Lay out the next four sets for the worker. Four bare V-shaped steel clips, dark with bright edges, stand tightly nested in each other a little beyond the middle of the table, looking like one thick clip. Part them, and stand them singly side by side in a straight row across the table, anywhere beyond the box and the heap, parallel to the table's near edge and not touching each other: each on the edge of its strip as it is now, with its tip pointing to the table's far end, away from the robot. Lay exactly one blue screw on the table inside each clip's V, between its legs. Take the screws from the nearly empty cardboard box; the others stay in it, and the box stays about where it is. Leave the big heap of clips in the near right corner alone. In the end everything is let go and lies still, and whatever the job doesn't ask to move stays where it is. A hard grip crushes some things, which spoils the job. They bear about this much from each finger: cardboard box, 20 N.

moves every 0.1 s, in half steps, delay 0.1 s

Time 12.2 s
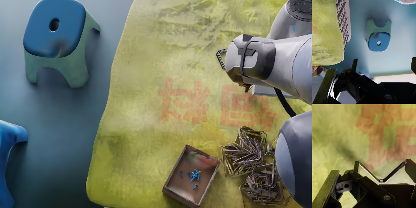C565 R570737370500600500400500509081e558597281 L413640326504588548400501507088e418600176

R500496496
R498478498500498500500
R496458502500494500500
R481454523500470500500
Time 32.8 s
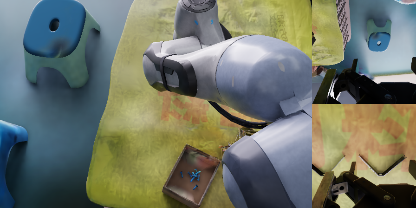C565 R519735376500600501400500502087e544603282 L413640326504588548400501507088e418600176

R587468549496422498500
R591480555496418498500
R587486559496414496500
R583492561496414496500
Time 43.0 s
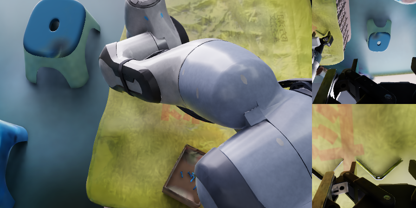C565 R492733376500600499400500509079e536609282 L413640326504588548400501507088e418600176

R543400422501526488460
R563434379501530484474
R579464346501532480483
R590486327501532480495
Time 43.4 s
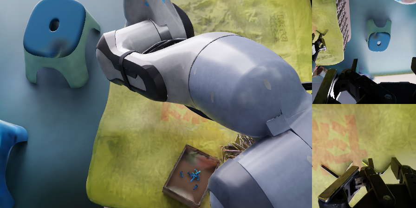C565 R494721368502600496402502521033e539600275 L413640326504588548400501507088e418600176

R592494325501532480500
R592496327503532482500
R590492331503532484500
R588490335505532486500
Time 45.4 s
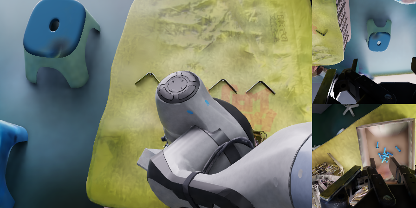C565 R522719309517598488420521557030e561576243 L413640326504588548400501507088e418600176

hold
R500504504
R500504502
R500504502
R500504502
R500504502
R500504502
R500504502
R494510494500500500482
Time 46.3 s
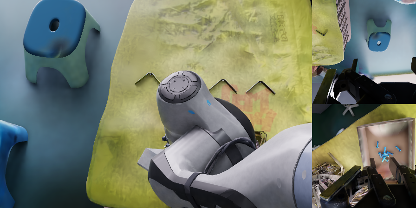C565 R522719309517598488420520557030e561576243 L413640326504588548400501507088e418600176

R491516483500500500482
R487524475500498500482
R486532471
R489538475
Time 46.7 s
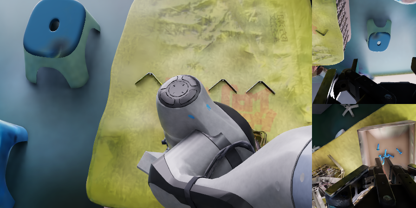C565 R521720307516598488420520557012e561576243 L413640326504588548400501507088e418600176

R493542482
R499542488
R498542492
R498536494
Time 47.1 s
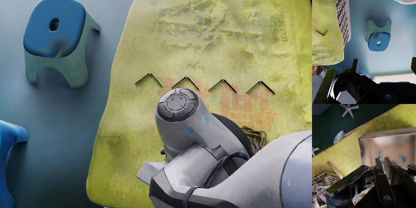C565 R521725304517598489420520556011e559577244 L413640326504588548400501507088e418600176

R496532496
R496528496
R496524496
R494522494
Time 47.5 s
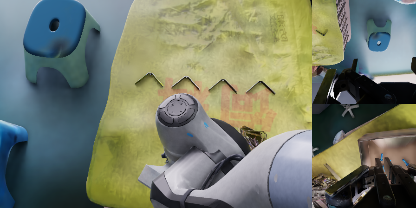C565 R522729304517598489420520556011e557577246 L413640326504588548400501507088e418600176

R494520494
R494520494
R494520494
R494520494
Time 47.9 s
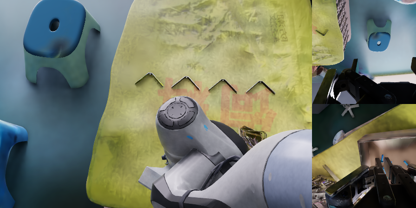C565 R522730304517598489419520556011e555578247 L413640326504588548400501507088e418600176

R494520494
R494520494
R494520496
R494516496
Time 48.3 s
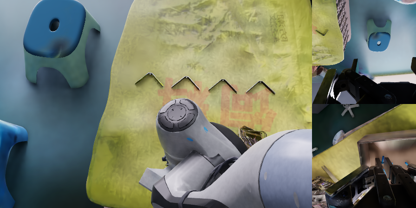C565 R522732304517598490419520556011e555578247 L413640326504588548400501507088e418600176

R494514496
R494512496
R494510496
R494510496
R494510496
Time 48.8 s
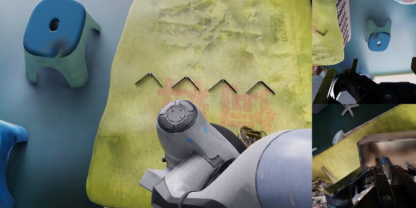C565 R522733304518598490419520555011e554579248 L413640326504588548400501507088e418600176

R494508498
R498504500
hold
hold
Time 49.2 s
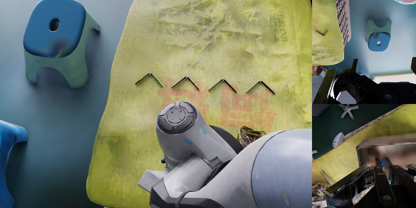C565 R522734303517598489420520557011e553579249 L413640326504588548400501507088e418600176

hold
hold
hold
hold
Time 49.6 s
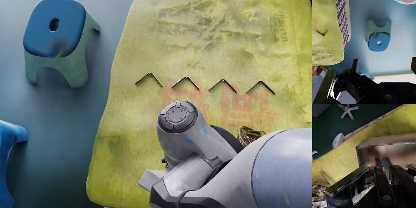C565 R522734303517598488420520557011e553579249 L413640326504588548400501507088e418600176

hold
hold
hold
hold
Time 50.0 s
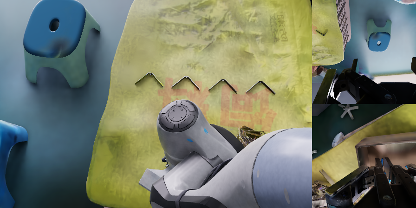C565 R522734303516598488420520556011e553579249 L413640326504588548400501507088e418600176

hold
hold
R500500498
R500502498
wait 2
R500502498500502498488
R500502498500502498488
R500502498500502498489
R498502500500502498494
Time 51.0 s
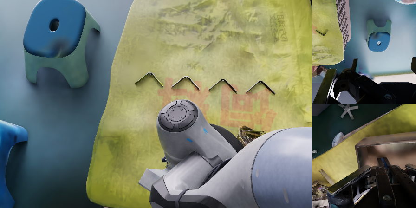C565 R522734303517598488420520556006e553579249 L413640326504588548400501507088e418600176

R498502500500502498494
R498502500500502498494
hold
hold
hold
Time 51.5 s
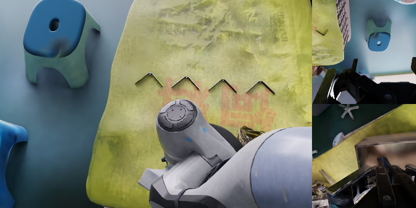C565 R522734303517598488420521556006e553579249 L413640326504588548400501507088e418600176

hold
hold
hold
hold
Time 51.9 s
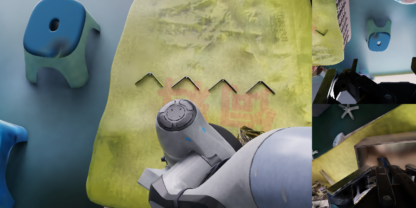C565 R521734303517598488421521557006e553579249 L413640326504588548400501507088e418600176

hold
R498484502
R496468504
R495444510506498508494
R497422518511498517494
R506408526518498527494
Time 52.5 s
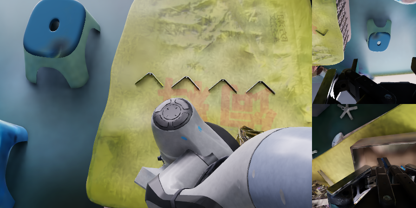C565 R519732304517598489420520557006e553579248 L413640326504588548400501507088e418600176

R516398533524498537494
R527416520520498531494
R532440502513496523494
R527460490507496514494
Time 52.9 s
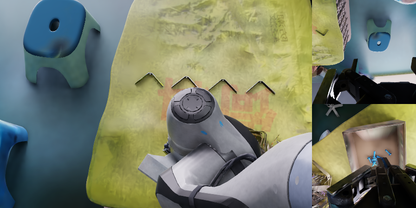C565 R518723310505600497420506559006e561576243 L413640326504588548400501507088e418600176

R519474489503494510494
R517478491504494508494
R514480495504494508494
R514478495504496508494
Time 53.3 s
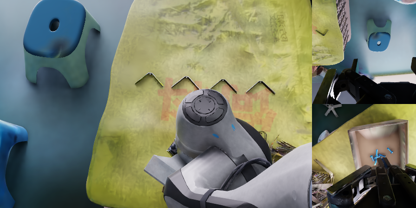C565 R520722309503600498419503559006e565575241 L413640326504588548400501507088e418600176

R508476496504498506494
R502478498
R498484500
R496492502
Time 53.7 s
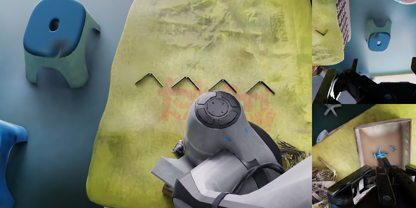C565 R521719309500600500418500558006e568574238 L413640326504588548400501507088e418600176

hold
R500506504
R500506502
R500506504
R500506504
R500506504
R500506504
R500506504
R500506504
R500506504
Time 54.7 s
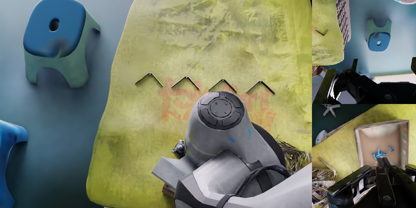C565 R521718308499600500418499558006e569574237 L413640326504588548400501507088e418600176

R498504506
R498502506
R498500504
hold
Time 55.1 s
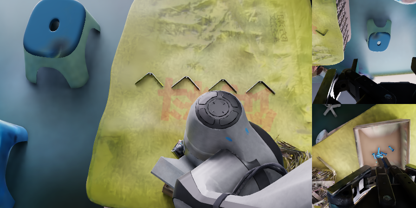C565 R521719309500600500418500557006e568574238 L413640326504588548400501507088e418600176

hold
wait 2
R491498525500504500494
R481498551500506500494
R467502584500510500494
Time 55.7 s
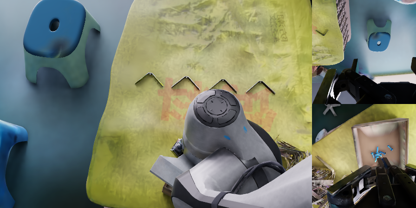C565 R520719310500600500418500557006e567574239 L413640326504588548400501507088e418600176

R460506606498514500494
R449514627496518502494
R442518641496518502494
R435520657496518502494
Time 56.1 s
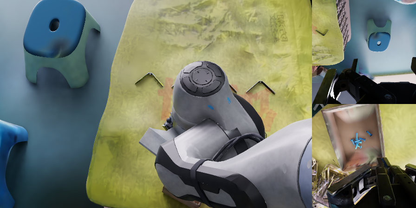C565 R515717325501600502422500562006e560577246 L413640326504588548400501507088e418600176

R428520666496516502494
R426520670496516504494
R424518670496516504494
R427518660496516506494
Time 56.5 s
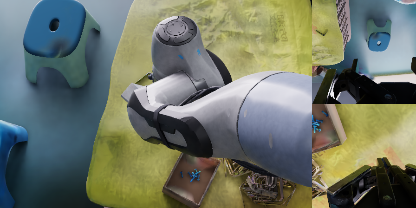C565 R507718348502600501428501569006e548585260 L413640326504588548400501507088e418600176

R429518652498516506494
R434532630498514506494
R441544613498514506494
R453562577498512506494
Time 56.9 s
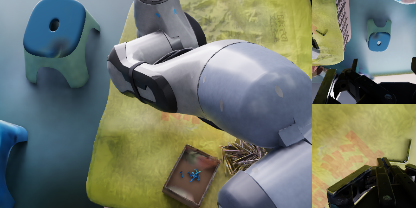C565 R500721369503600501432501573006e539598273 L413640326504588548400501507088e418600176

R463572550498508506494
R472566526498506508494
R477556515500506508494
R481534511501506510494
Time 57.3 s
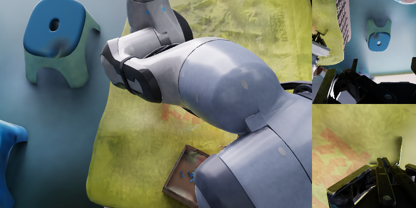C565 R497732376504600499433503575006e535608280 L413640326504588548400501507088e418600176

R481518511501506510494
R483504509501506510494
R483498509501506510494
R483500509502504508494
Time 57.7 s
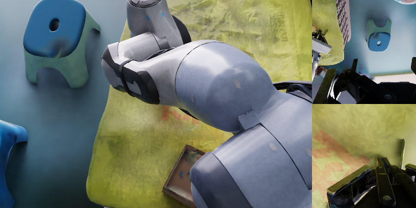C565 R496735376504600499434503575006e534610282 L413640326504588548400501507088e418600176

R483500509502504508494
R484500507502504508494
R488500507502504506494
R492500506
R496500504
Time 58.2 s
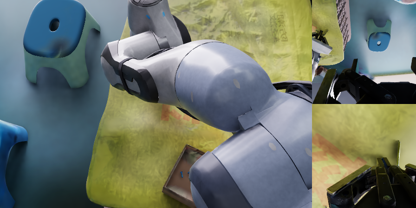C565 R495735377501600499435501576006e534611282 L413640326504588548400501507088e418600176

hold
hold
hold
hold
R502500500500498500514
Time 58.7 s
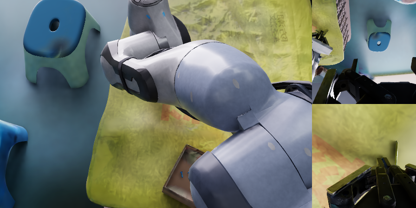C565 R494735377500600499436501577006e534611282 L413640326504588548400501507088e418600176

R502500500500498500507
R502500500500498500507
hold
R502482500
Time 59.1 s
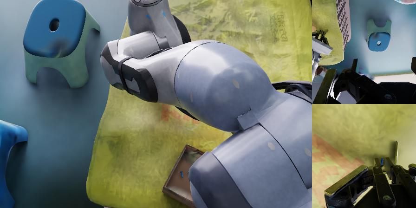C565 R494735377500600499435501576013e534611282 L413640326504588548400501507088e418600176

R502462500
R504430494500478500517
R509400486500456500517
R523396447498432498516
